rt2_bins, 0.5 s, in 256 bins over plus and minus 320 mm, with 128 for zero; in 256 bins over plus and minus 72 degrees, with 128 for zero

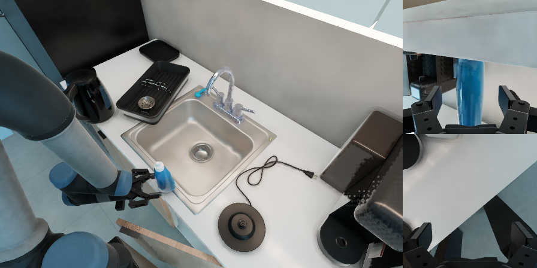R 327 -253 304, -1 -1 -100, -66 -75 1, 85. L 264 338 43, 79 -62 0, 62 79 0, 60. Camera 150 -7 746, 43 45 -79, 71 -70 -1

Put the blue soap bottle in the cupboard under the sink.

0 128 128 128 128 128 128 0 132 126 128 128 128 128 194
